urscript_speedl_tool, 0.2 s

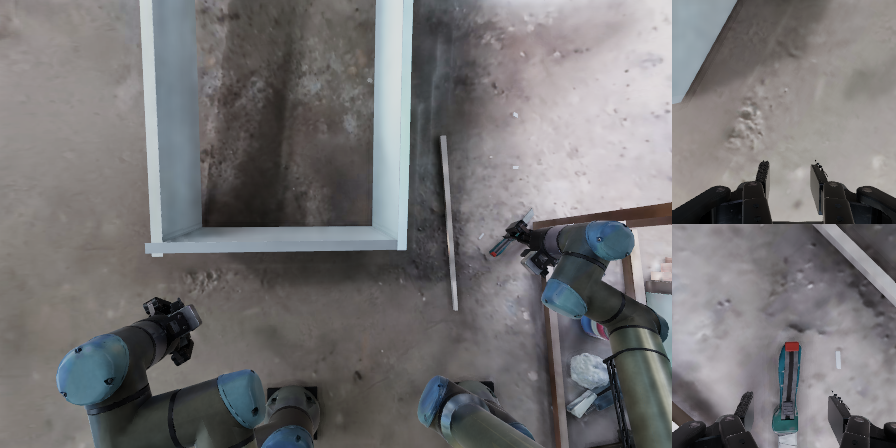R 554 919 19, 0 100 0, -70 0 71, 64. L -282 773 -154, 0 100 -1, 51 0 -86, 37. Camera 993, 6 100 8, 100 -6 0

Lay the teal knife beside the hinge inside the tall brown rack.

speedl(in_tool([-0.027, 0.003, 0.101, 0.00, 0.00, 0.00]), a=5) # right
rq_move(68) # right
speedl(in_tool([0.000, 0.000, 0.000, 0.00, 0.00, 0.00]), a=5) # left
rq_move(149) # left
